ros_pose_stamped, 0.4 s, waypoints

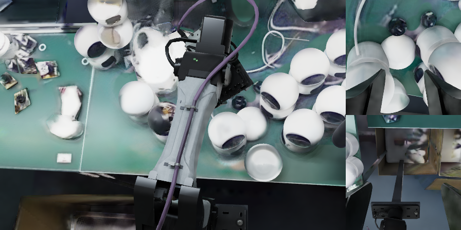R 279 -391 311, 49 -1 -87, -2 -100 0, 87. L 277 268 129, 26 -8 -96, 49 -85 20, 49. Camera -2 215 1060, 23 19 -95, 4 -98 -18
right_pose: {position: {x: 0.2788, y: -0.3908, z: 0.3109}, orientation: {x: 0.968, y: -0.010, z: 0.251, w: 0.001}}
right_gripper: {position: 0.0870}
left_pose: {position: {x: 0.2769, y: 0.2681, z: 0.1286}, orientation: {x: 0.954, y: 0.265, z: 0.117, w: 0.073}}
left_gripper: {position: 0.0491}

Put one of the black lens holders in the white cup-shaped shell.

right_pose: {position: {x: 0.2787, y: -0.3908, z: 0.3109}, orientation: {x: 0.968, y: -0.010, z: 0.251, w: 0.000}}
left_pose: {position: {x: 0.2920, y: 0.2640, z: 0.0118}, orientation: {x: 0.958, y: 0.273, z: -0.084, w: 0.023}}
left_gripper: {position: 0.0494}
